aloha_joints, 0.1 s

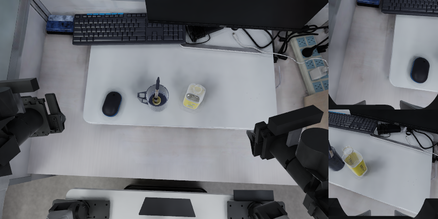R joints 17 59 67 -51 1 0, 255 -229 250, 71 21 -67, 28 -96 0, 41. L joints 6 74 76 -58 0 0, 287 333 217, 55 6 -84, 10 -100 0, 60. Camera 200 17 807, 20 0 -98, 1 -100 0
[0.098, 1.294, 1.323, -1.018, -0.003, -0.002, 0.81, 0.303, 1.022, 1.163, -0.883, 0.013, 0.008, 0.55]

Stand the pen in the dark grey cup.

[0.098, 1.294, 1.323, -1.018, -0.003, -0.002, 0.81, 0.302, 1.035, 1.168, -0.883, 0.011, 0.007, 0.54]
